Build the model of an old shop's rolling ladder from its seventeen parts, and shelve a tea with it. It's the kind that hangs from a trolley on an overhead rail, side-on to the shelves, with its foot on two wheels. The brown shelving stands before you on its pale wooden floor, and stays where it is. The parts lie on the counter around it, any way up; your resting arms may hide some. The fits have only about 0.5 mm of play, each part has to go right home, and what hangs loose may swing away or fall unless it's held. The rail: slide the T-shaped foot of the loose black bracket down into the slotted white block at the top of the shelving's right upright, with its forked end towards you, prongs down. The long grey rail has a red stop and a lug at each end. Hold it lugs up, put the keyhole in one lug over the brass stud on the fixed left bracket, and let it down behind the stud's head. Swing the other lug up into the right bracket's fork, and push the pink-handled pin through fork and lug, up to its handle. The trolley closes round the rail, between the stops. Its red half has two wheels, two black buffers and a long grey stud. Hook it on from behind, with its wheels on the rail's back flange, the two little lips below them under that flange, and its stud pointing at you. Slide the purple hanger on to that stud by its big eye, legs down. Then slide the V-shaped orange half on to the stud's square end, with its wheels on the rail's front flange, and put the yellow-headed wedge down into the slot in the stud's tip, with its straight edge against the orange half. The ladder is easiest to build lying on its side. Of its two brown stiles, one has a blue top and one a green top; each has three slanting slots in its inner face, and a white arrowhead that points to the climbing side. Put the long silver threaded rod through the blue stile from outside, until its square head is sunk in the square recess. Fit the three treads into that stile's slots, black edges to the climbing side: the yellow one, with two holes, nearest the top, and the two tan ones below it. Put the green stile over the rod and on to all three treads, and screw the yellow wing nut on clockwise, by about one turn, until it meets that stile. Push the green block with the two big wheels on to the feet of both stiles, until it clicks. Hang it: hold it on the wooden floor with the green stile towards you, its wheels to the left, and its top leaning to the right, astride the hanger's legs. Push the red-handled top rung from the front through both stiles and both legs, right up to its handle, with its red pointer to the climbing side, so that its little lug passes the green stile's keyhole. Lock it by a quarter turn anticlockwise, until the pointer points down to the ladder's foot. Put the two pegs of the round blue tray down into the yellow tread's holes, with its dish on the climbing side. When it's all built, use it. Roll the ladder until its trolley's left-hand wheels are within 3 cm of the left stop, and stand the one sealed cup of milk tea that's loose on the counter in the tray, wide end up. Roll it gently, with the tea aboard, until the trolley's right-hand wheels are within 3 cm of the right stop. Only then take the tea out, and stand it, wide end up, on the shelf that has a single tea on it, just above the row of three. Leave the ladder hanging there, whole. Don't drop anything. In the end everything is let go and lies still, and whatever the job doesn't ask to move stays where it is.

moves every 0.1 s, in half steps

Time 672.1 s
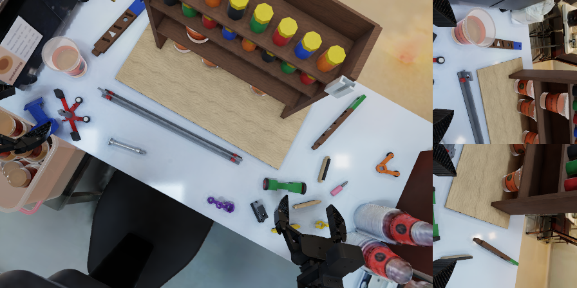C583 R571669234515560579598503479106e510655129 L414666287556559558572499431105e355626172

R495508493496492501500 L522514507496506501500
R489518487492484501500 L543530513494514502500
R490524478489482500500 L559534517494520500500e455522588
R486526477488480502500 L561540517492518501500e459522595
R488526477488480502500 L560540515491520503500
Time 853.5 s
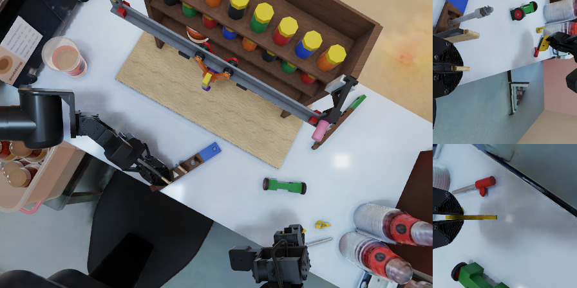C583 R574692206550586508484501599006e573599133 L484696241567550445437500423006e364630263

hold
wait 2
R482502509498506507495 L500500500500502500518
R460506514495512515495 L500500500500502500518
R444508526495516521495 L491490510500500500514
R437508531494518525495 L481478519500500500505
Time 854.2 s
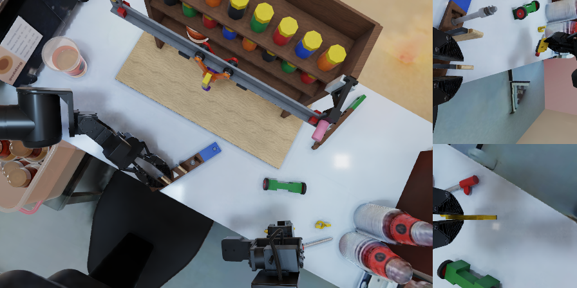C583 R565693209539592499493504600006e572606137 L482696242566550445437499423021e363629263

R454504527498514518495 L484478521
R458502530498516518495 L484474521
R446504532494520525495 L476468523
R463500532500514517495 L484474521
R470492536503516516495 L485464518501502497507
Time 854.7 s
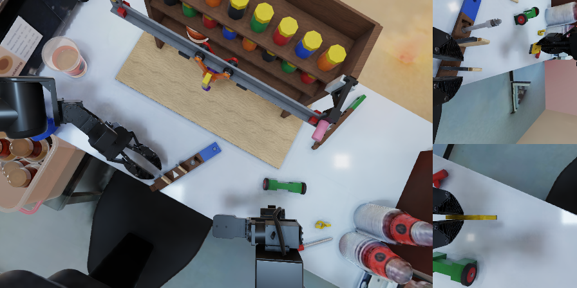C583 R553694215522597491506507600006e571617144 L476691247566551445437498423022e358623263

R459490540500524525495 L479446518501502497507
R460482554506526530495 L490460519503500497505
R467478558512526528495e505504532 L500482506
R474476558513526525495e507494527 L503492497
R478474557513526525495 L503494497
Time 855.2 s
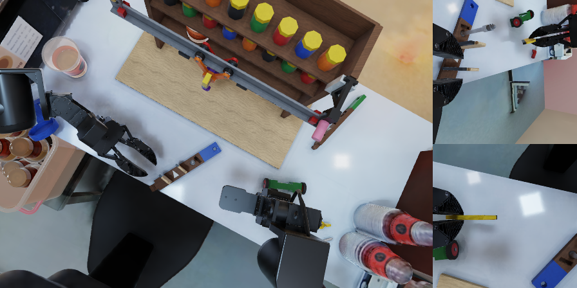C583 R543689228494600496527505596006e570621151 L473686250567551445437500423028e355619263

R478476557516526526495 L504494499
R481480555518524526495 L504494499
R477486548518522528495 L504494499
R475488545518522528495e488516485 L504494499
R471496538519520529495e484522478 L504494499
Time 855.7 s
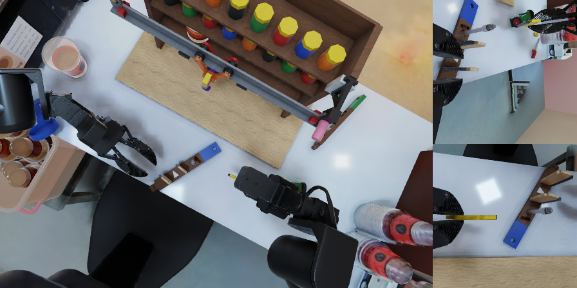C583 R537685240473595513544500590006e568625150 L473686250567551445437500423028e355619263

R468500537519518529495 L504494499
R461512529518516532495 L502496499
R458516525520514533495
R454524519518512534495
R452530515518512534495
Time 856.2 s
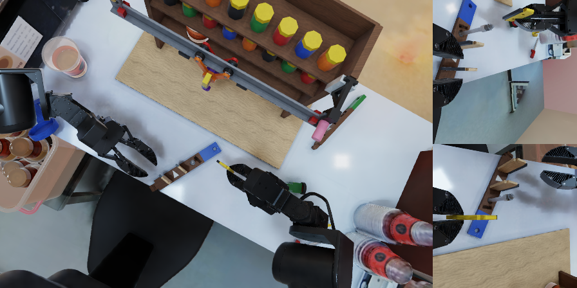C583 R525687249448577537556498583006e558635141 L474685249567550445436500423028e355619263

R447534512518512534495
R446538509518510534495
R447538506517510530495
R457536505514510527495
R473522501506506517495e477512489
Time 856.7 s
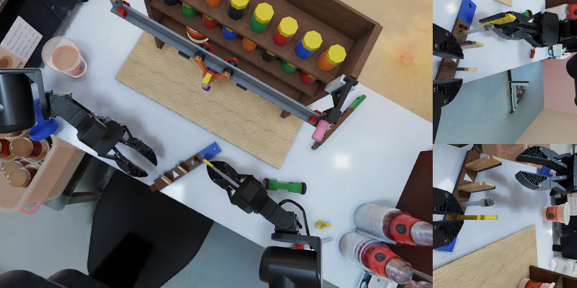C583 R513694252435555552563500578006e545644134 L474685249567550445436500423028e355619263

R480522505500504506495e492506503
R477520508
R475518509
R485510505
R489510504
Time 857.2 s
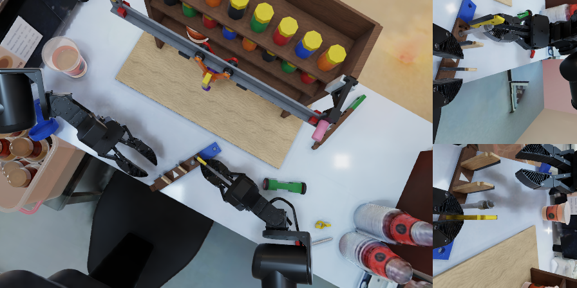C583 R509697254435554553563501577006e543646135 L474685249567550445436500423028e355619263

R491514505
R491512505
R493510505
R492510503
R492510503
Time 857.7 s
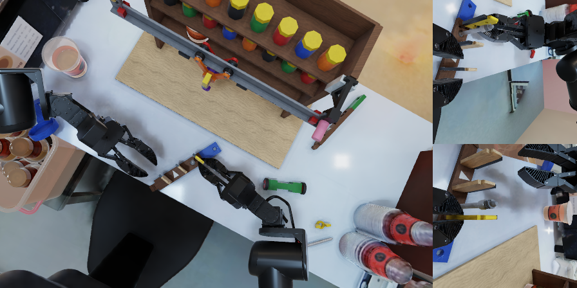C583 R507700255435554553563501577006e542647136 L474685249567550445436500423028e355619263

R492510503
R495508504
R496506501
hold
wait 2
R498502501501500504495
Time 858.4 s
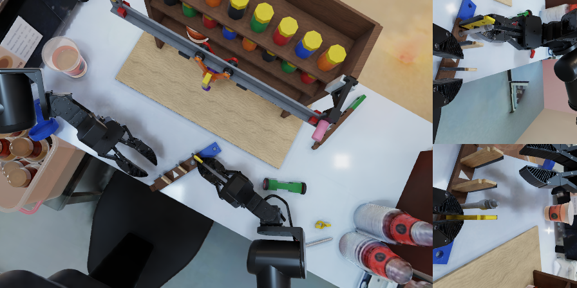C583 R506701255434554553563501577006e541648137 L474685249567550445436500423028e355619263

R498504501
R499504498503500503495
R500502500
R501510497
R500510500
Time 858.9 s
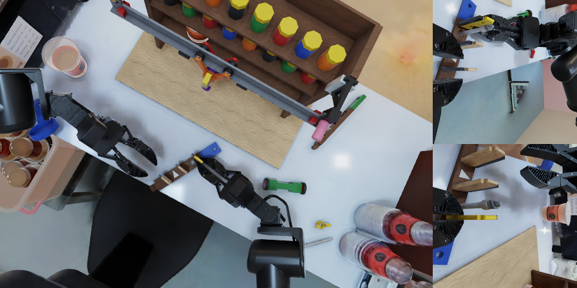C583 R506702255434552554563500577006e540648137 L474685249567550445436500423028e355619263

R500512500
R500512500
R500512500
R498510501
R498506501
